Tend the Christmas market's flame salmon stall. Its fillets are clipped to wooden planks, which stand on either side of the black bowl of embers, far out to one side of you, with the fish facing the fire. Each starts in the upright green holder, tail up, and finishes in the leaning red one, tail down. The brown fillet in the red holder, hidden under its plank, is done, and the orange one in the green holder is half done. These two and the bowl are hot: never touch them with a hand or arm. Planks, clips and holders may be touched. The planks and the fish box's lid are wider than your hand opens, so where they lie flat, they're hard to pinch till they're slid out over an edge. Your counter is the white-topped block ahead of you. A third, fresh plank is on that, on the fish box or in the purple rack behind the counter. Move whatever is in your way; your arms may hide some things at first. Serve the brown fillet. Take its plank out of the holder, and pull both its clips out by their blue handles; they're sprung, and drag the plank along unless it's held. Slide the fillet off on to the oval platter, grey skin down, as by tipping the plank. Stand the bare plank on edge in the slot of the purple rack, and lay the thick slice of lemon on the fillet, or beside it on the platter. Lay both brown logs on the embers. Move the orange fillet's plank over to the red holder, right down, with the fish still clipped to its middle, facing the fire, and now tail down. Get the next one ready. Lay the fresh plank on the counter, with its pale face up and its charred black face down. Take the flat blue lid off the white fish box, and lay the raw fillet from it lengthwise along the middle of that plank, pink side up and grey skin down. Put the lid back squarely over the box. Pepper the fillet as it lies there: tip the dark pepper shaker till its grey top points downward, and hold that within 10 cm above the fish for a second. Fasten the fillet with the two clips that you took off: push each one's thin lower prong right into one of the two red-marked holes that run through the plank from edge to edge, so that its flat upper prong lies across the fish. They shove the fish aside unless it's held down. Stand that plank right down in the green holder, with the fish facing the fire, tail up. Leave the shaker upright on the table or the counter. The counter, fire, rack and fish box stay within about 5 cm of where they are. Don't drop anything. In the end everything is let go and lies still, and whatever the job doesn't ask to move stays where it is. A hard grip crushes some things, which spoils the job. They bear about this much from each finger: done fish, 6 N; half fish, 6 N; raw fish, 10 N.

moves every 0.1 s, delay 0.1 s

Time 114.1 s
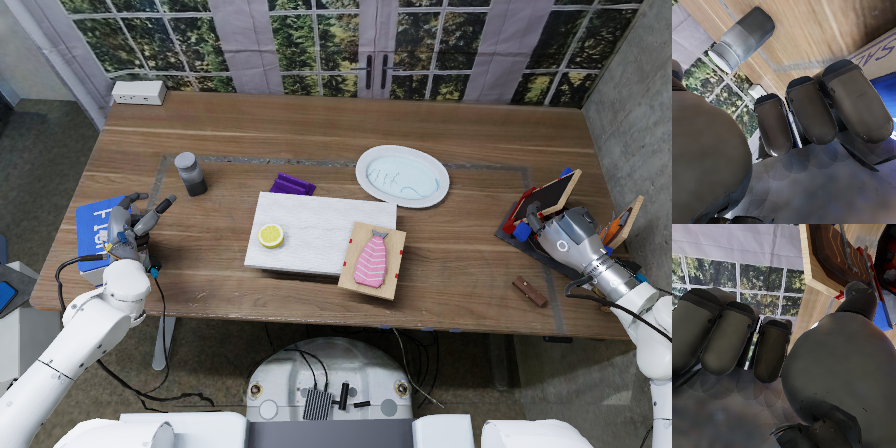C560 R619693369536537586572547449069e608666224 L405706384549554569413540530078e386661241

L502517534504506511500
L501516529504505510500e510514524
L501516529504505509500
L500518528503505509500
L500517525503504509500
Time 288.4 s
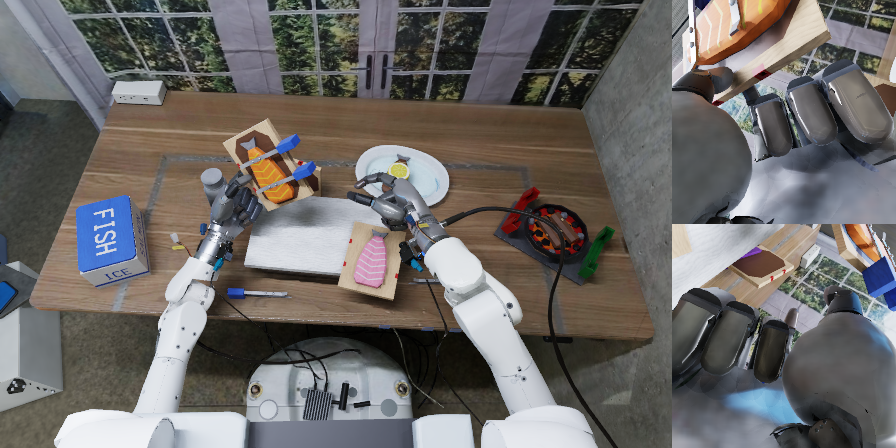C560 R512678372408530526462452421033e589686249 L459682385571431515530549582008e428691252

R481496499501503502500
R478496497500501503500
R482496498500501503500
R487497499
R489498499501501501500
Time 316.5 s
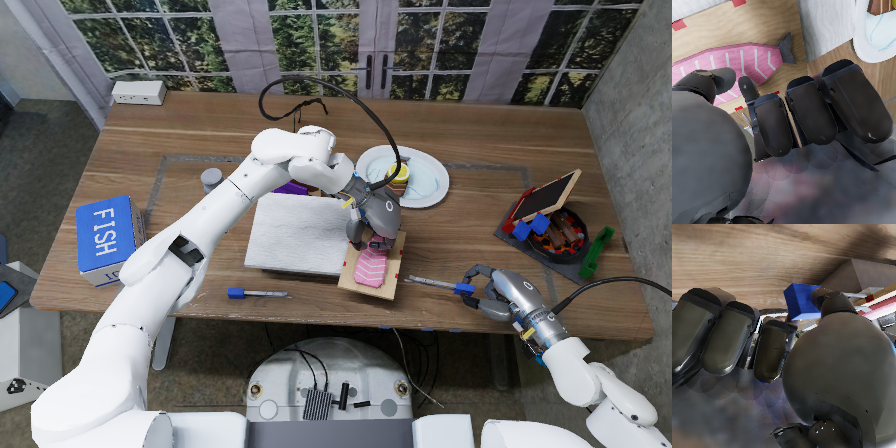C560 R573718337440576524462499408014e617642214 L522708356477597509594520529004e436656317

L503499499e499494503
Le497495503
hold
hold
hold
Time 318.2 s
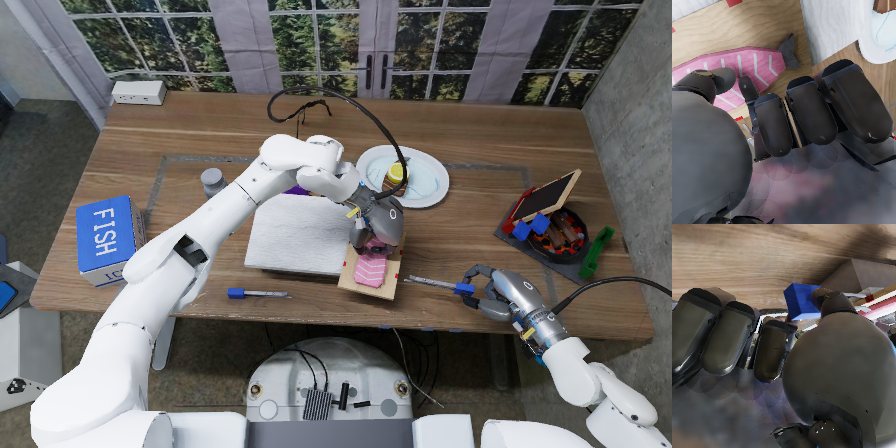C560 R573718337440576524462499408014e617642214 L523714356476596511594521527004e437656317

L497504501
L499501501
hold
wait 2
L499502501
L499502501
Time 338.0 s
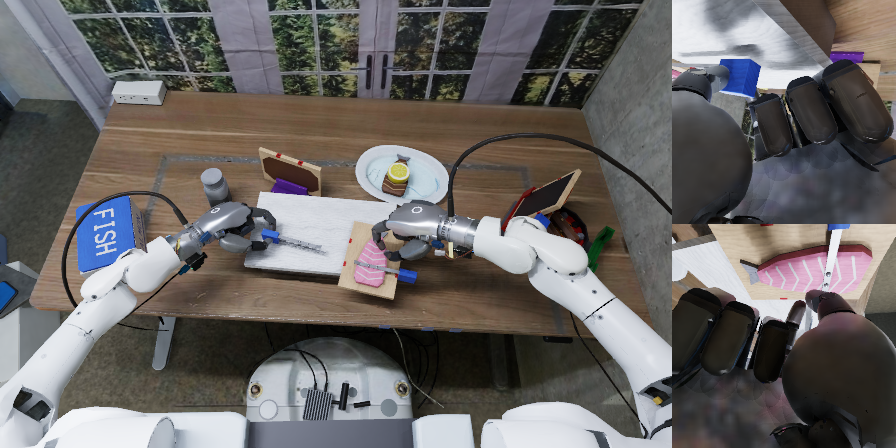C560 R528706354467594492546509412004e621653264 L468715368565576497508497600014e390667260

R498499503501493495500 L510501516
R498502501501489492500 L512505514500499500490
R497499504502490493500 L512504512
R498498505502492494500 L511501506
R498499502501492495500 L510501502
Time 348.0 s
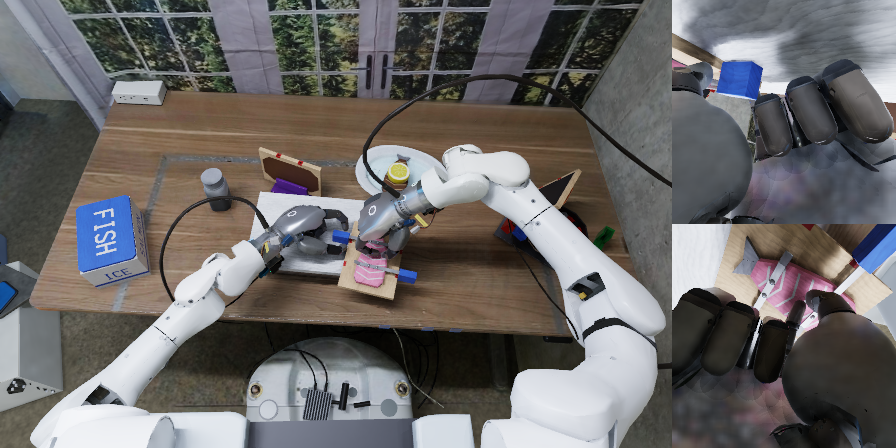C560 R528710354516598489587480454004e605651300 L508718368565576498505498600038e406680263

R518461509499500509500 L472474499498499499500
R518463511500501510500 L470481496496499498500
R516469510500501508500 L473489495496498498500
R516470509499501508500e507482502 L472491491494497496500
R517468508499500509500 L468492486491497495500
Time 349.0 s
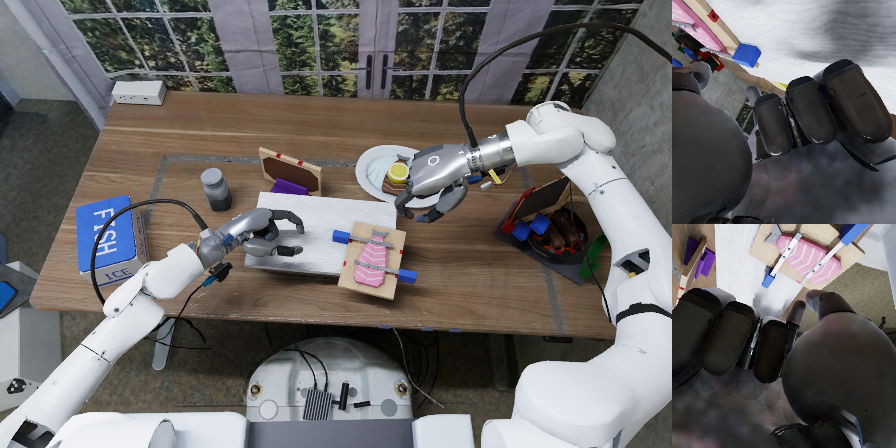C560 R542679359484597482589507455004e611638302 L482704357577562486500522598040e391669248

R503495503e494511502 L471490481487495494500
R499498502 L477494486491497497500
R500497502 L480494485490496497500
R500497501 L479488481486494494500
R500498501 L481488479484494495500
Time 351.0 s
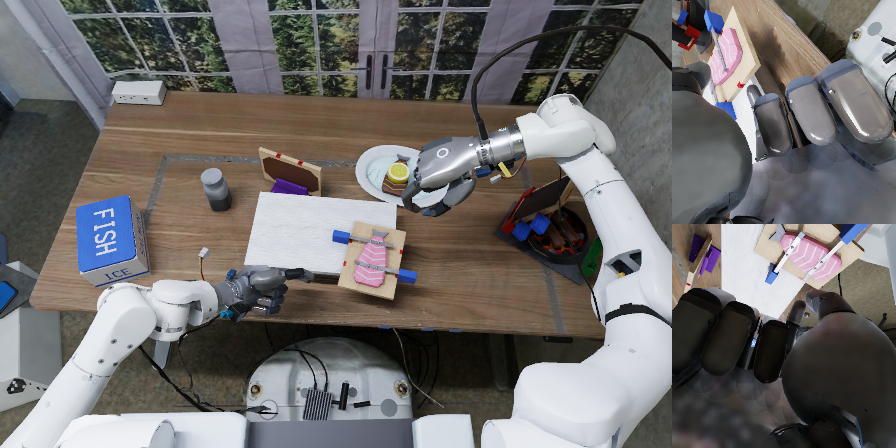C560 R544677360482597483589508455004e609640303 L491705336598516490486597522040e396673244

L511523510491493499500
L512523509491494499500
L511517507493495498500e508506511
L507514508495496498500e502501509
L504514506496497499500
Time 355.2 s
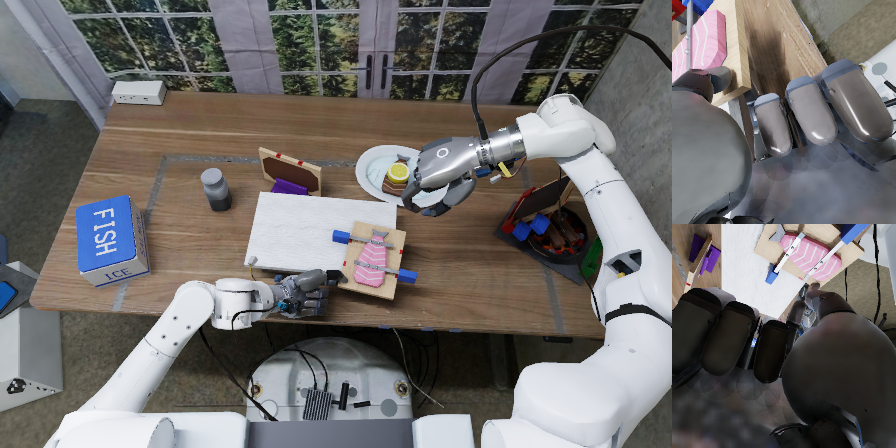C560 R544677360482597483589508455004e609640303 L509722343600509502491600498009e409683255

L500500499500501500495
L500500500500500500495
L500499501500500500495
L500500500
hold
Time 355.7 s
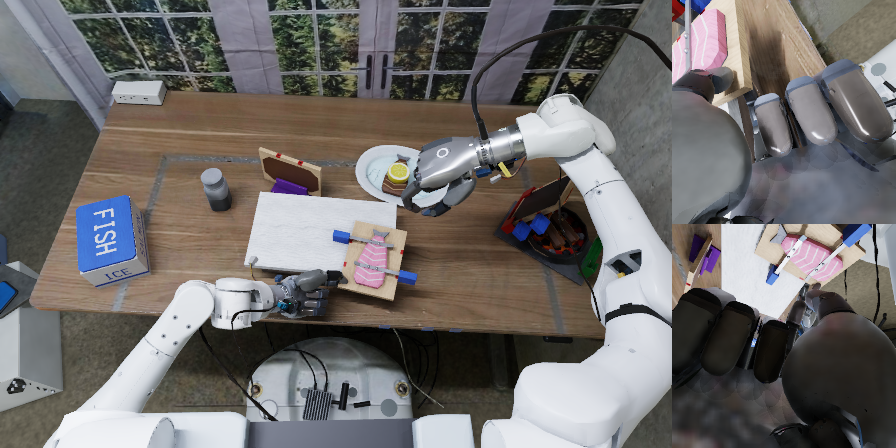C560 R544677360482597483589508455004e609640303 L509722342600509502491600498008e409683255

hold
hold
R487493496498502501531 L500491500
R475486491497504502531 L499482499
R470484488497505503514 L499476502
R472481490497506504500e513493486 L496478499500500496495
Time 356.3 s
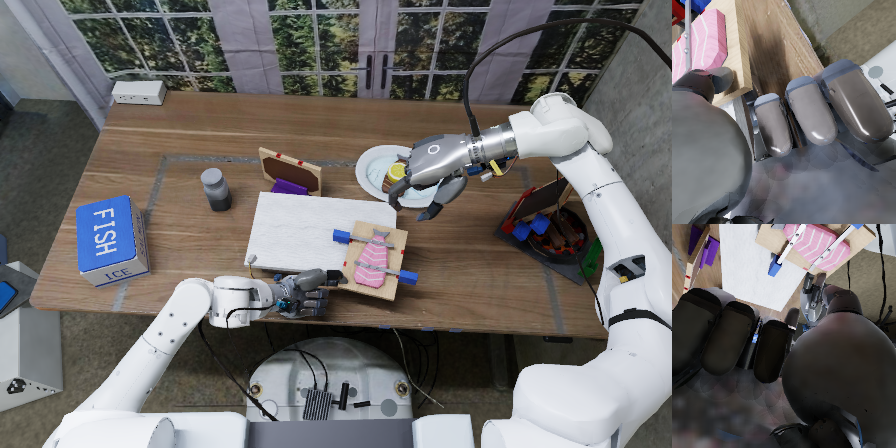C560 R537673358479596481587509451033e611641300 L509719341600509501491600497008e408683255

R474478493498506505500e512491487 L493481495499500493495
R480480495499505504500 L490487492498500494495e482489493
R479478497502502508500 L485490488496500492495e479486487
R479476500504500511500 L481490484494500489495
R484482501503500508500 L483495487495499491495
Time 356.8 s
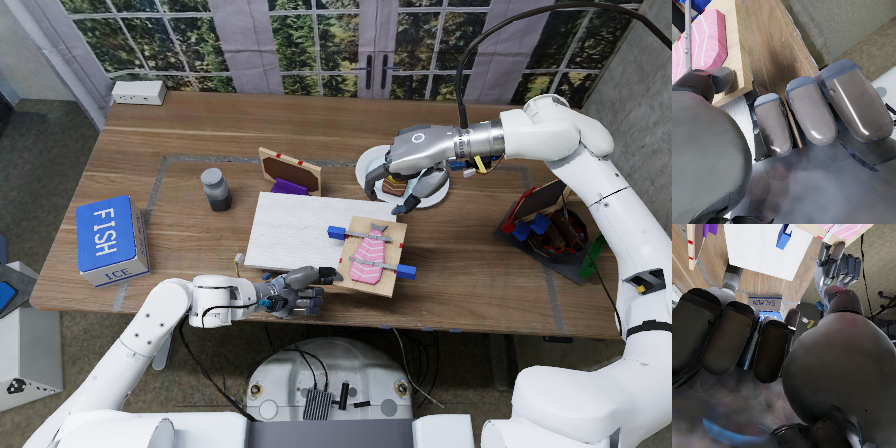C560 R525661356467593482581518445034e615639296 L506709338600495500505600493008e403679252

R479489495501497505500 L483497488495499491495
R471492490500495504500 L483495487494500489495
R470493489500494504500 L482496487494500490495
R470495488500494503500 L483497489495499491495
R468496487499494502500 L484496490495499490495
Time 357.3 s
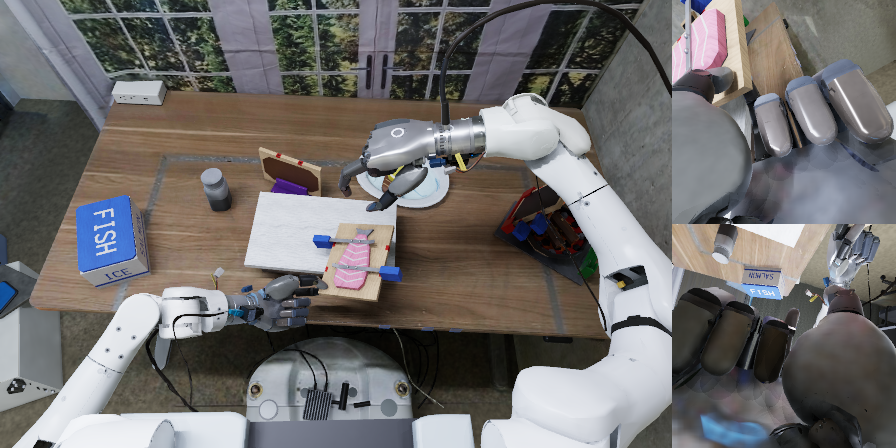C560 R512655353460589481582527450034e611642299 L499705332597476501524596485008e398675243

R465495485499494502500 L484496489494500490495e490489489
R479498490499496501500 L488499493496500494495e491491495
R493500495 L486498494495499492495
L483493491493499486495
L481492489492499484495
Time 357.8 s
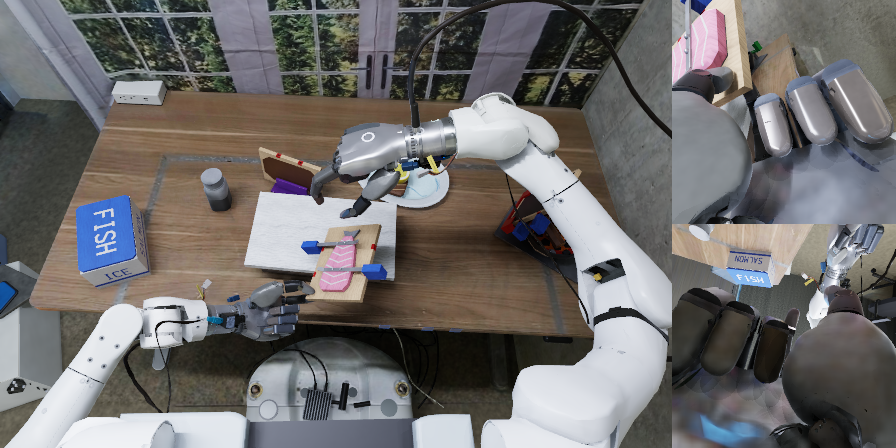C560 R502653348459588477585528455034e607645303 L493701327591458503541588478008e394671239

L482493490492499484495
L484491490492499483495e495493494
L485489489492499483495e494493495
L487489487492500483495
L489488486492500483495
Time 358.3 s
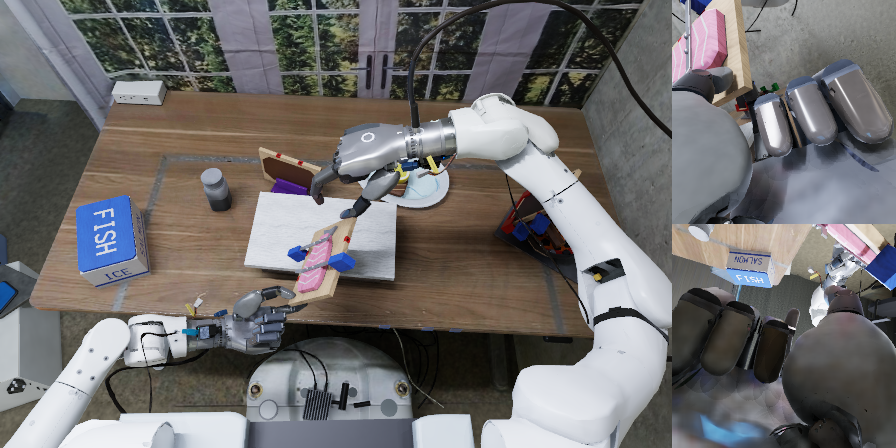C560 R502653348459588477585528455034e607645303 L485693322573433511567568469008e393669235

L491488486493500484495
L493489486494500487495
L494491489495500489495e495493496
L495492491496500491495e494492498
L497496491497500494495
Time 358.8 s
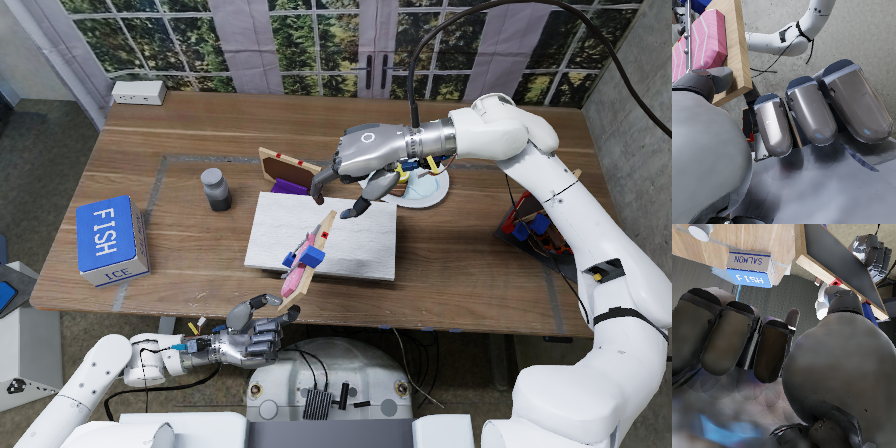C560 R502653348459588477585528455034e607645303 L481686317555418517581546464008e393668232

L498497492497500495495
L497496494497500495495
L497495494498500495495
L498495494498500495495e496496500
L498496494497500495495e496495501
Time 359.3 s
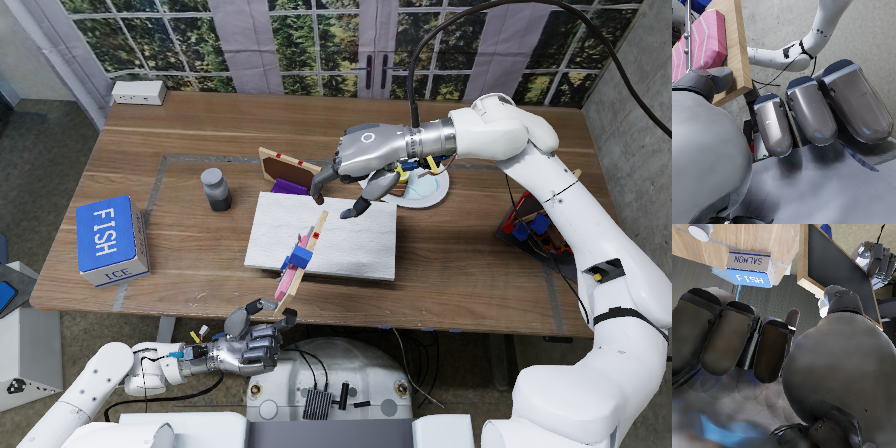C560 R502653348459588477585528455034e607645303 L479683314547414520585537463008e393667231

L499499495498501498495
L500501497
hold
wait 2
R494507499500499499500
R490512497
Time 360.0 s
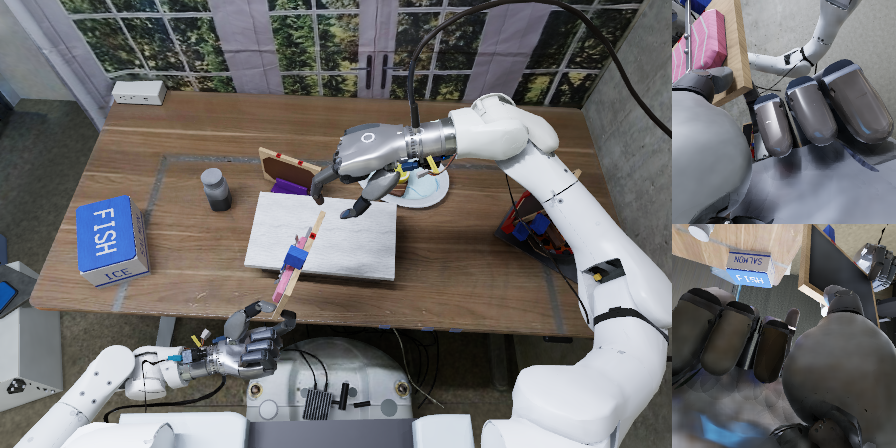C560 R502654348459588477585528455034e607645303 L479683313544413521586534462008e391666231

R489513496500498499500
R493508497
R495507497
R495508497
R495508497
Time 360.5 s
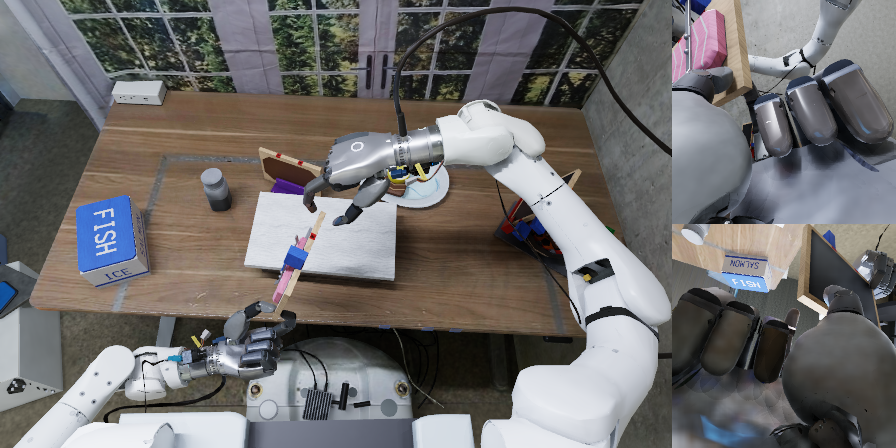C560 R499659347461589477586526457034e605647304 L479683313544413521586534462008e391666231

R495507497
R496506497
R496506497
R495505497
R496503498
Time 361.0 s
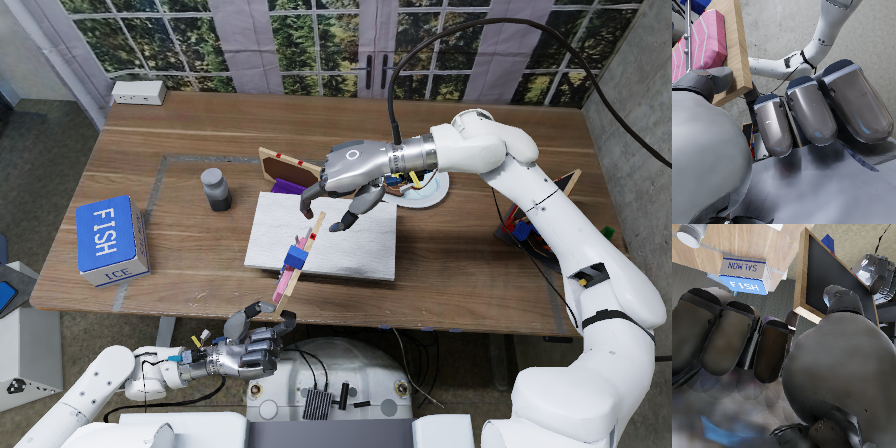C560 R497662346461589477586526457034e604649303 L479683313544413521586534461008e391666231

R498501499
hold
hold
R499499499500500501465
R499499499500500501464
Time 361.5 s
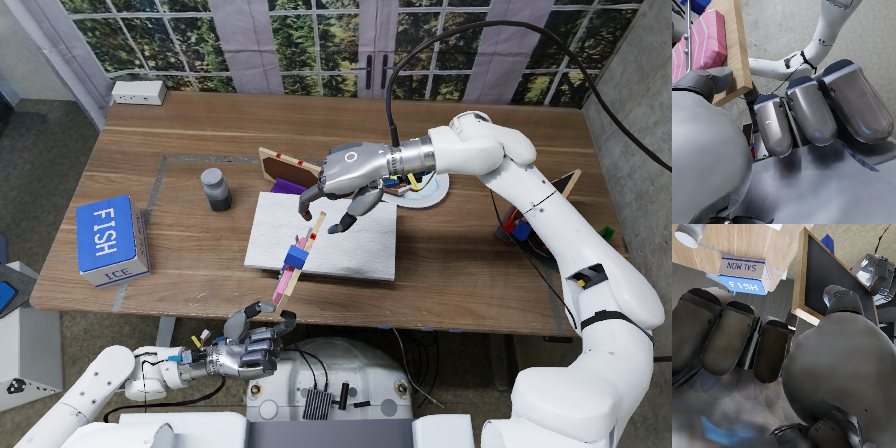C560 R497663346461589476586526457021e604649303 L479683313544413521586534461008e391666231

R499500500500500500495
R499500500500500500495
R500500500500500500495
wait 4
L500500500500500500533
L500500501500500500533
L496508499500500500520
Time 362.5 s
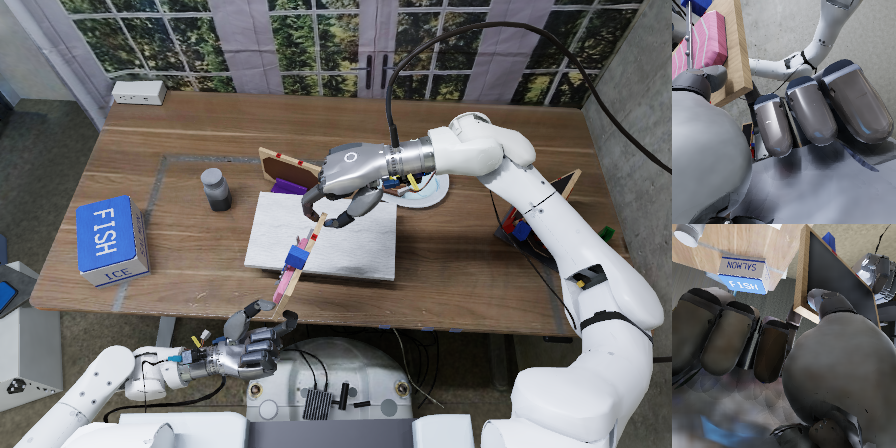C560 R497663346461589476586527457008e604650303 L479683313544413521586534461024e391666232

L492517496
L488526495
L486530495
R510493508506502499495 L491519499
R521486516511505498495 L497506502
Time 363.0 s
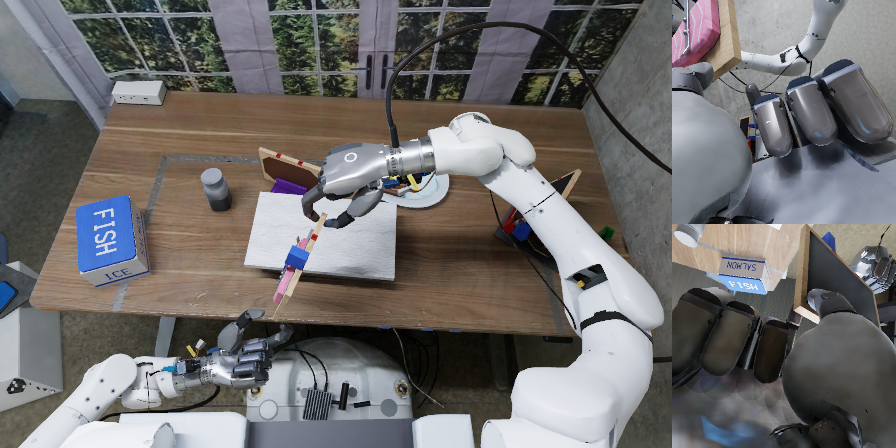C560 R497663346461589478586527457008e604649303 L474693310544413521586534461035e392667232

R519485515510505499495
R520486514509504500495
R524487515511505499495
R525486517511506499495
R526485515511506499495
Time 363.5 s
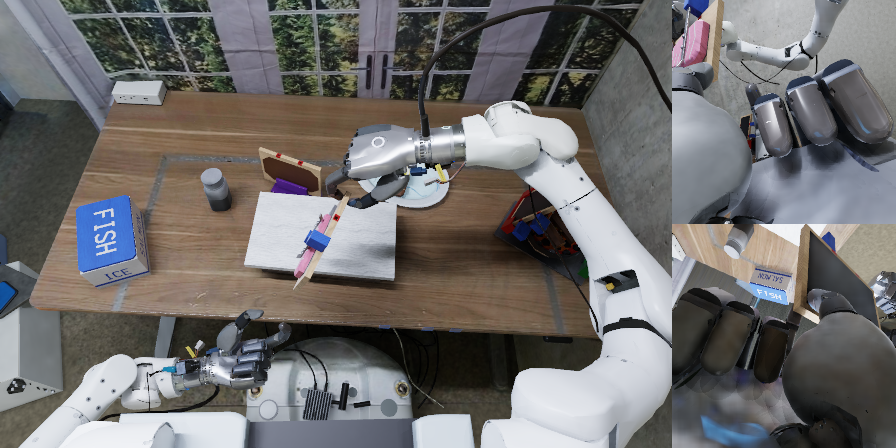C560 R508657354462593498583533455008e611645298 L474693310544413521586534461035e392667233

R529486515511507499495
R528487515511507499495
R529488513511507499495
R531487512511507500495
R530488512510507500495
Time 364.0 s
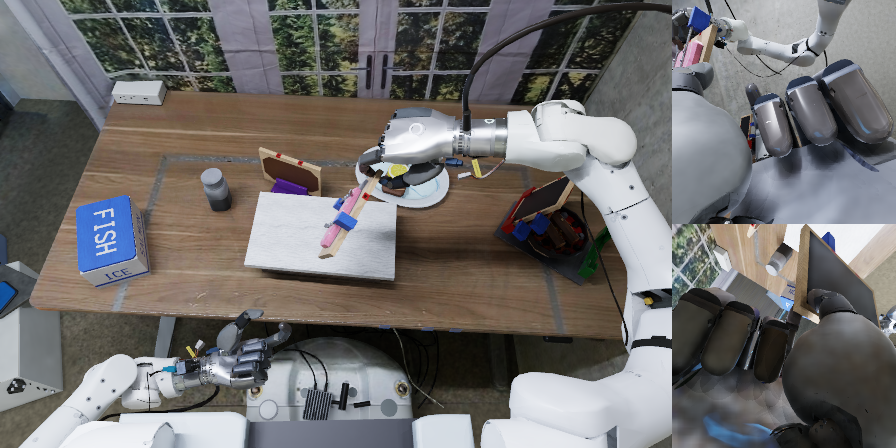C560 R522650362465591520578541453008e617641289 L474693310544413521586534461035e392667233

R531489511510508499495
R533490510510509499495
R532490509509508500495
R533491508509508500495e502512479
R535491507510509499495e500517479
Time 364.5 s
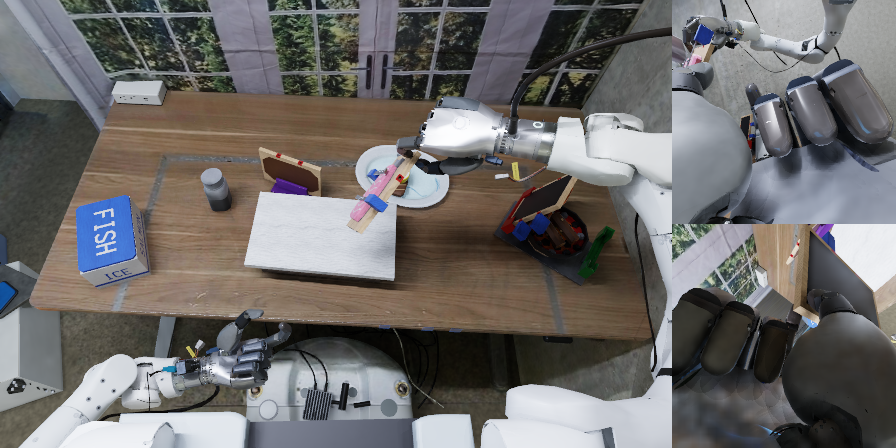C560 R537645368470586541572548451008e622641278 L474693310544413521586534461035e392667233

R534490507509509500495
R534491505509509500495
R535492505509510499495
R534492504509509499495
R535492503509509499495
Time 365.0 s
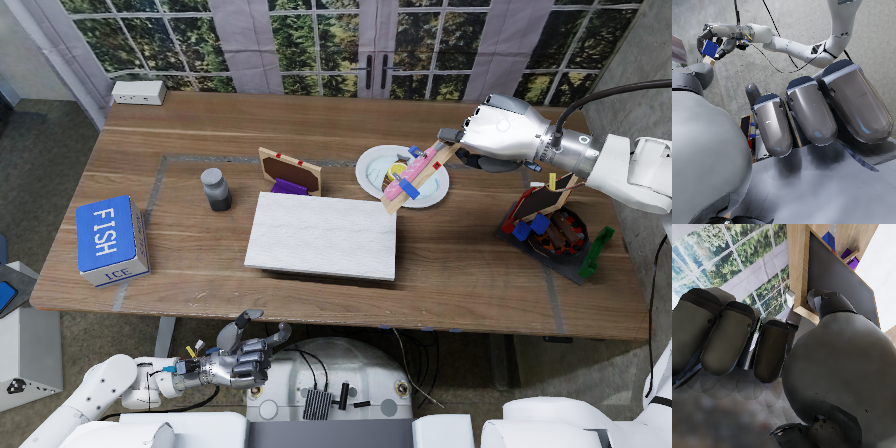C560 R555642371480579558566555448008e621650269 L474693310544413521586534461035e392667233

R536493503509510499495
R535493502509510499495
R535494501509509499495e495514481
R536494500509510498495e496512480
R536496499508510497495
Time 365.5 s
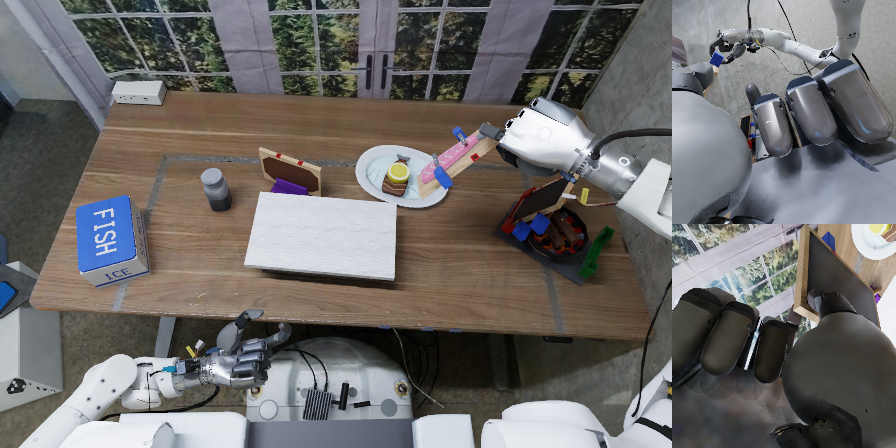C560 R572640373493569572559561447008e618659262 L474693310544413521586534461035e392667233

R535497498508510497495
R536497498508510497495
R534497498507509497495e495509481
R534497497507509496495e497505477
R536501495507510494495
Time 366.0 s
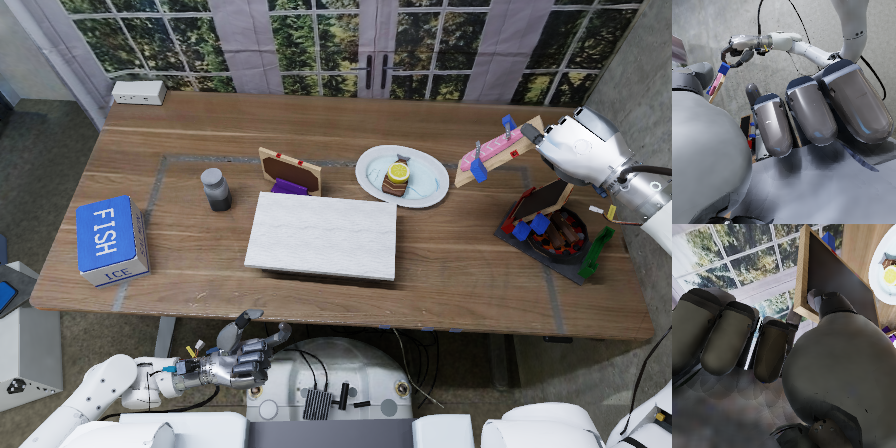C560 R590639373510559580554565446008e613666254 L474693310544413521586534461035e392667233

R535502495506510495495
R533501494506509494495e493507479
R534501493506509493495e495504475
R533505493505509493495
R533507493504509492495
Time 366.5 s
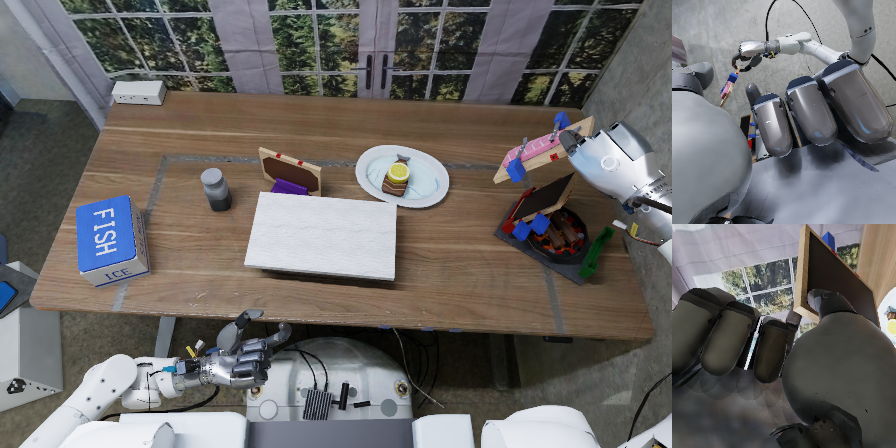C560 R608640371530547583552565444008e610670245 L474693310544413521586534461035e392667233

R533506492504509491495
R531505492504508492495e493503479
R530507491503507491495e495500477
R532511490502507489495
R529512491501507490495
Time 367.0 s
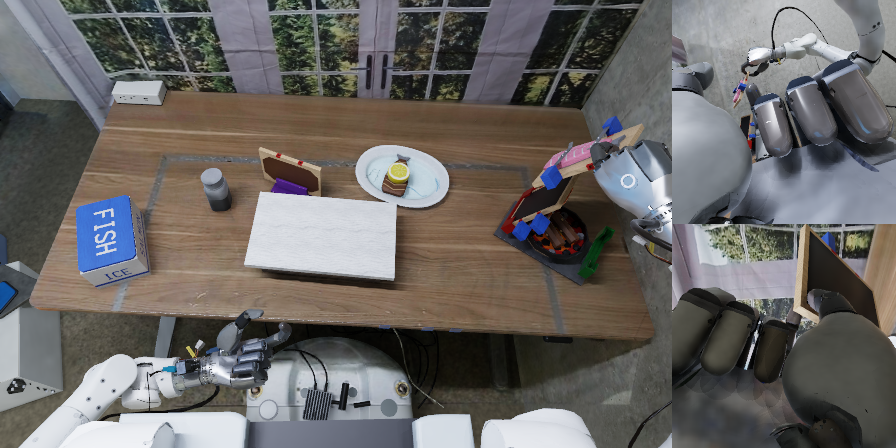C560 R625644368549535580554560441008e606672236 L474693310544413521586534461035e392667233

R527513490500505489495
R528514489499504487495
R527515490498504489495
R526519490497503489495
R526521489496502487495
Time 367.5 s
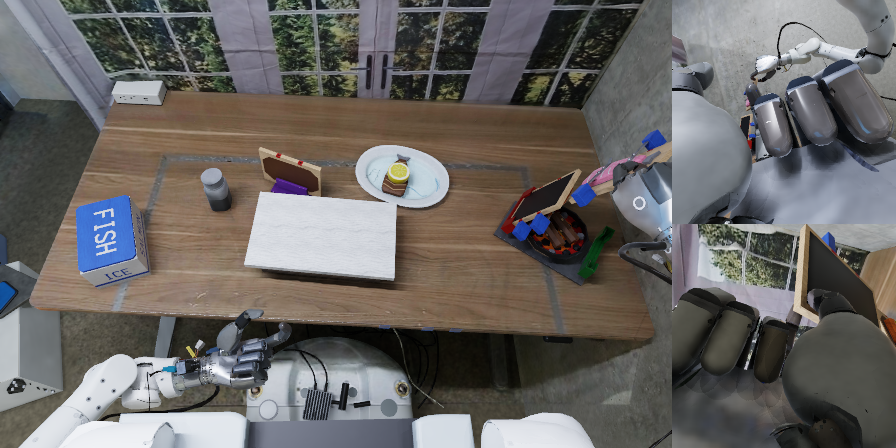C560 R639650364561524575560547436008e605671228 L474693310544413521586534461035e392667233

R521521490495501490495
R517524491494498490495
R517527491492496487495
R514524492493498491495e508484487
R509526493493494493495
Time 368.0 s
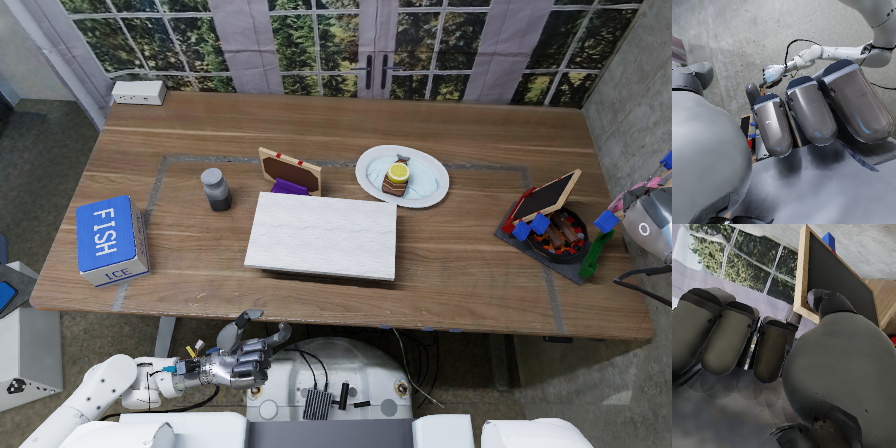C560 R650661359565517574569528433008e607665221 L474693310544413521586534461035e392667233

R506531493491491491495
R507527493492494494495
R502522496495495497495
R500520498497494497495
R499522498496495498495e507488497
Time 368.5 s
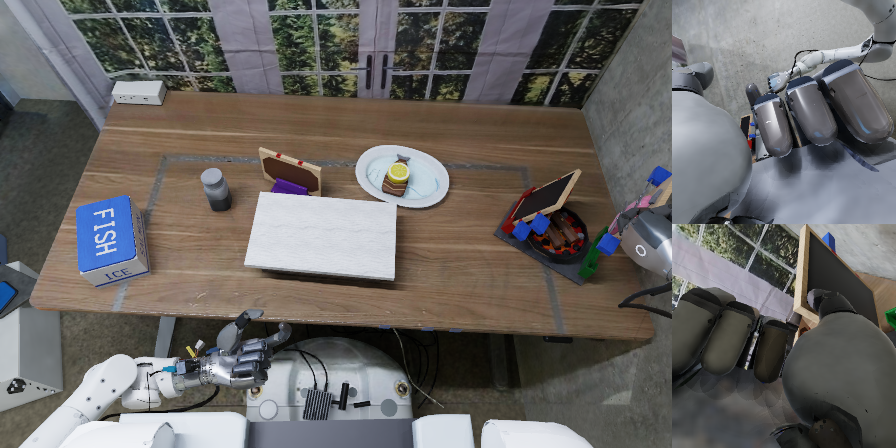C560 R652672356557519580579514440008e610659219 L474693310544413521586534461035e392667233

R500516499497497499495e508486496
R500513499
R501512499
R500510500
R501509500
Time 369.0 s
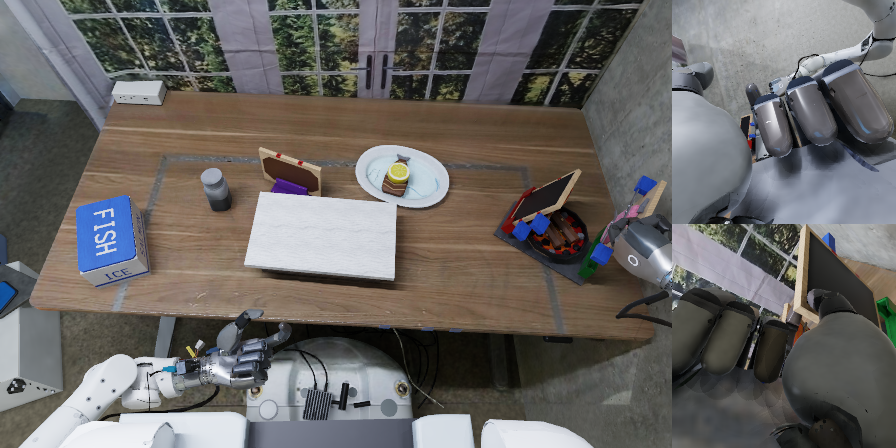C560 R651679356554521582582511443008e612656218 L474693310544413521586534461035e392667233

R501508500e503493498
R501508500e504492498
R500510499
R500507499
hold
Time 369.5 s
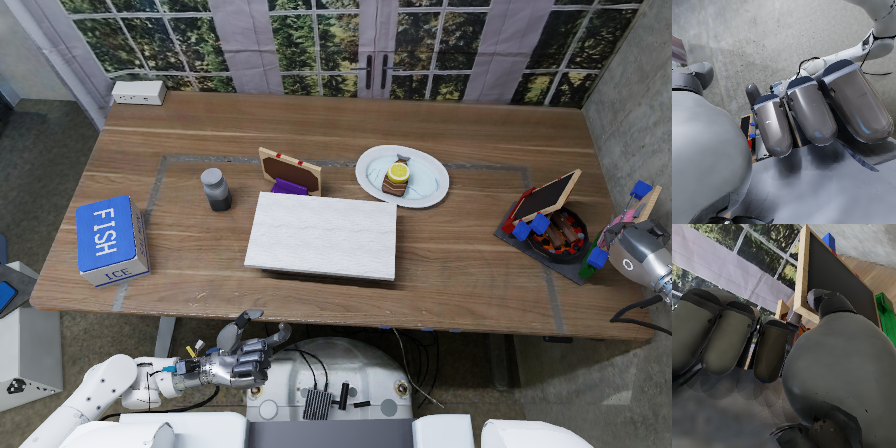C560 R652683356554521581581511443008e613655217 L474693310544413521586534461035e392667233

hold
hold
R501503500500499499495
R501506499
R501507498500499501495
R500507499
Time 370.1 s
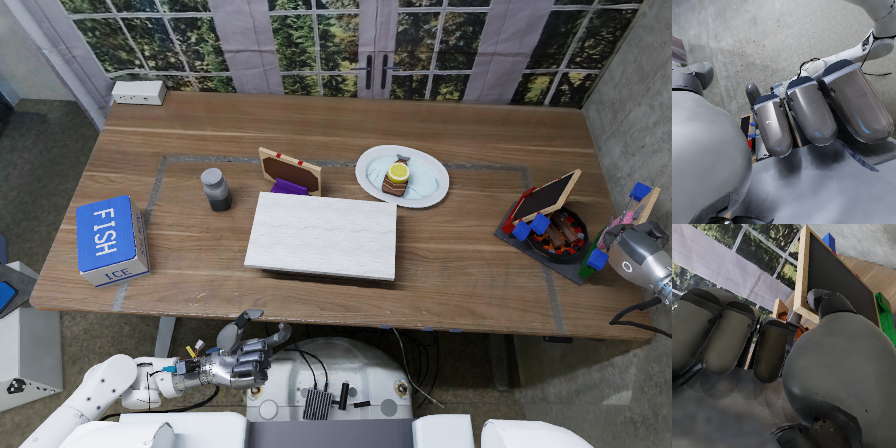C560 R652684355554520582582510444008e613655217 L474693310544413521586534461035e392667233

R500507499e502495498
R498506499e502494497
R498506498
R499506498
R499504499
